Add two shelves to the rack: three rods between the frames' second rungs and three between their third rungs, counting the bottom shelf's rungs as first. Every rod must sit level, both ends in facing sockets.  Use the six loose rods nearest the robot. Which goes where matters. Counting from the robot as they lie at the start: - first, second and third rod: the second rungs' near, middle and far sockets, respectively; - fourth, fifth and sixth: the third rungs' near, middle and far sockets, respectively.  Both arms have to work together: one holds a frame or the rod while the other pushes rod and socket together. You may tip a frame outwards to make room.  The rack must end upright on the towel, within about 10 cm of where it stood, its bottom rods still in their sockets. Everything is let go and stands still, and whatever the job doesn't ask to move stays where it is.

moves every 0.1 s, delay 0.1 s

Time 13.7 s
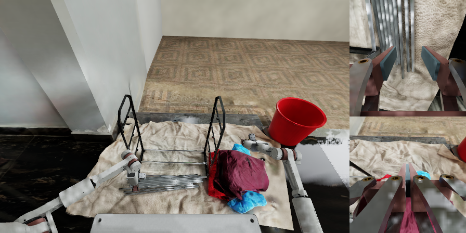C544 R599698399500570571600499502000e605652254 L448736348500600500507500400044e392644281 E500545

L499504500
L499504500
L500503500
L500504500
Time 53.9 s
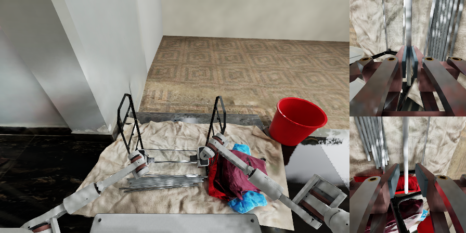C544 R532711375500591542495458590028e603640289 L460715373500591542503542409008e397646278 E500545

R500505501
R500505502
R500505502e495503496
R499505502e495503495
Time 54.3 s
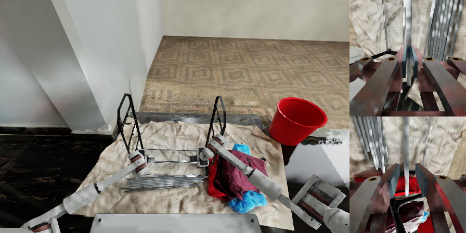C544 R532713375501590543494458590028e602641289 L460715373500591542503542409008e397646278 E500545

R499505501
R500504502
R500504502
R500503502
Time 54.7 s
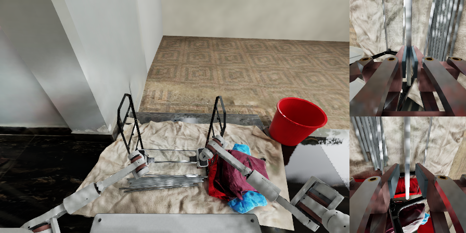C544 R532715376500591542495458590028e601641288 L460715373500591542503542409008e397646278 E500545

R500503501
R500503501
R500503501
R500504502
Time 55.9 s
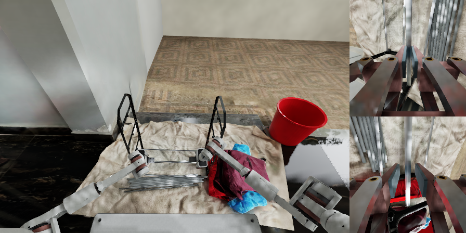C544 R532719377500591542494458590024e600641288 L460715373500591542503542409008e397646278 E500545

R499500500500500500495
R500500500500500500495
R500500500500500500495
R500500500500500500495
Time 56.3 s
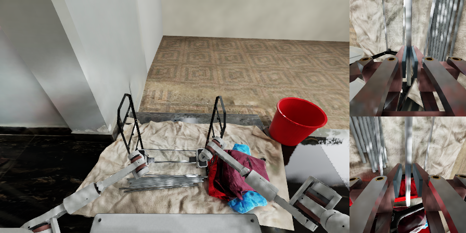C544 R532719377500591542494458590018e600641288 L460715373500591542503542409008e397646278 E500545

R500500500500500500495
R500500500500500500495
R500500500500500500495
R500500500500500500495
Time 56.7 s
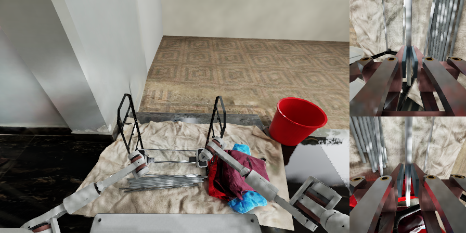C544 R532719377500591542494458590011e600641288 L460715373500591542503542409008e397646278 E500545

R500500500500500500495
R500500500500500499495
R500499500500500499495
R500500500500499500495
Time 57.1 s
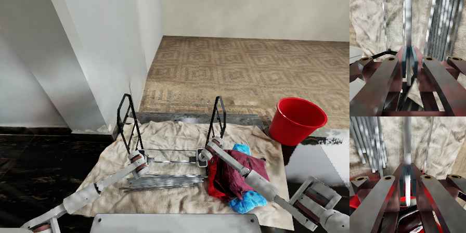C544 R532719378500591542495458590008e600641288 L460715373500591542504542409008e397646278 E500545

R500500500500499500509
hold
hold
hold
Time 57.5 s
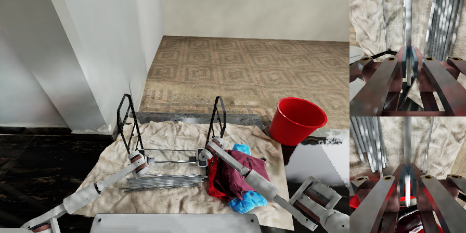C544 R532719378500591542494458590009e600641288 L460715373500591542504542409008e397646278 E500545

hold
L500500500500500500517
L500500500500500500517
L500500500500500500514
hold
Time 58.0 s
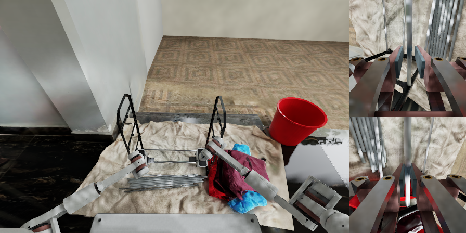C544 R532719378500591542494458590009e600641288 L460715373500591542504542409023e397646278 E500545

hold
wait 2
L500499499
hold
L500494497
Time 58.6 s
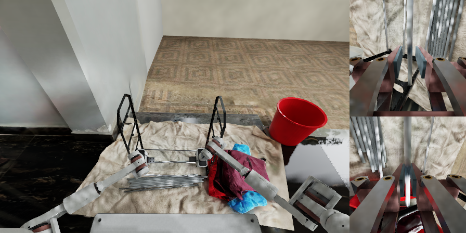C544 R532719378500591542494458590009e600641288 L460714373500591542504542409023e397646277 E500545

L500488494
L500486494
L500490496
L500490496500500500477e503503493
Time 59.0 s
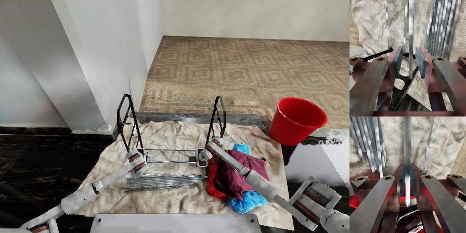C544 R532719378500591542494458590009e600641288 L460709371500591542505542410023e397647277 E500545

L500488494500500500477e503504492
L501487493500500499488
L500487494
L500490495
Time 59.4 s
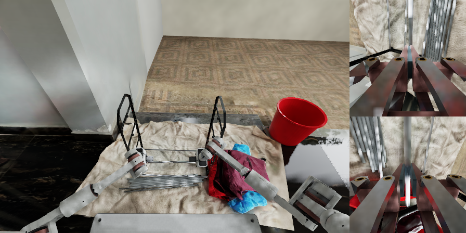C544 R532719378500591542494458590009e600641288 L460704369501591542505542410000e397647275 E500545

L500495497
hold
hold
hold
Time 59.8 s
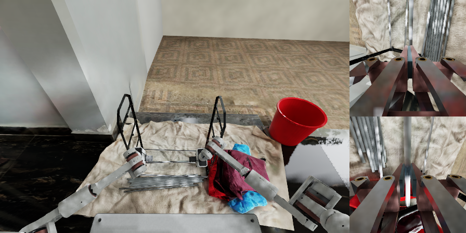C544 R532719378500591542494458590009e600641288 L460703368501591542505542410000e397646277 E500545

L512492506501504499500e502497507
L543470523504513495500e509489525
L580439541508524490500e518478546
L608407548513533488500e525465562
L623381541518539488500e529452570
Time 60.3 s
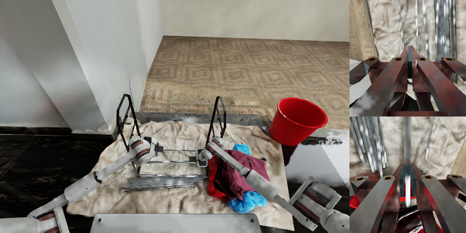C544 R532719378500591542494458590009e600641288 L490680381527584547480553417000e402639290 E500545

L572424521511523493500e518468542
L570419510513522494500e519463539
L598388500519534493500e526446550
L563420499513521495500e518461534
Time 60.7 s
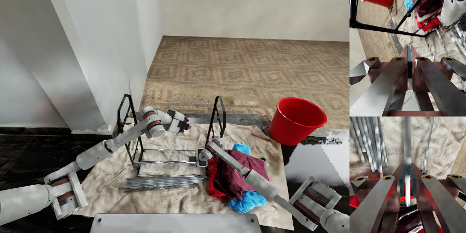C544 R532719378500591542494458590009e600641288 L530638387558568545456573448000e411622310 E500545

L549434491512517496500e514465525
L557426482514522496500e516459526
L542440485511515497500e514467520
L516476494504505499500e505486508
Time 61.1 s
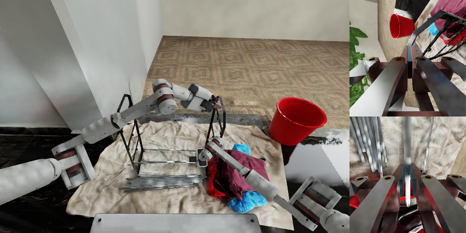C544 R532719378500591542494458590009e600641288 L550612381572557539450582472000e418608321 E500545

L503496499
hold
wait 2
L501503503
L502506505
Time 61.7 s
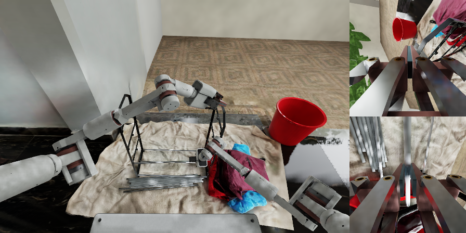C544 R532719378500591542494458590009e600641288 L550612381572558539449582473000e420606322 E500545

L502507505e509511492
L502507504e510513490
L502506503
L501505503
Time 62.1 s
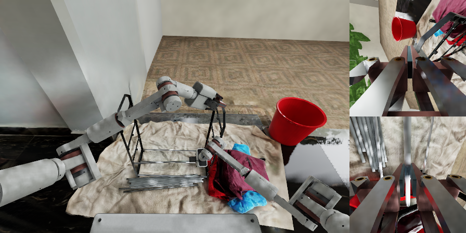C544 R532719378500591542494458590009e600641288 L551615383572558539449581473000e422609320 E500545

L501503502
L501503501e505507494
L501504501e506509493
L501505499
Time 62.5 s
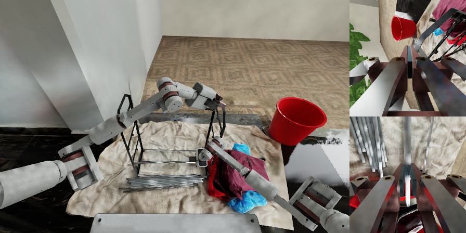C544 R532719378500591542494458590009e600641288 L552616384572558539449582473000e423610319 E500545

L501504500
L501503500
L501503500
L502503500
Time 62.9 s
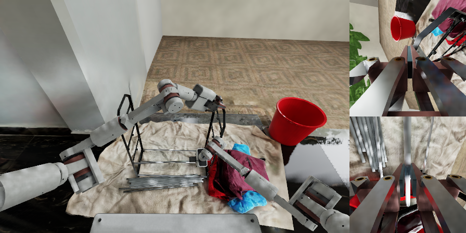C544 R532719378500591542494458590009e600641288 L552618384572558539449582473000e424611318 E500545

L502503500
L502503499
L501502500e504505496
L501503500e504505496
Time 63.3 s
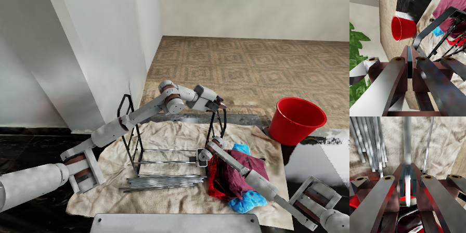C544 R532719378500591542494458590009e600641288 L553618384572557539450582473000e425612317 E500545

L502504499
L502504500
L502504500
L501504500
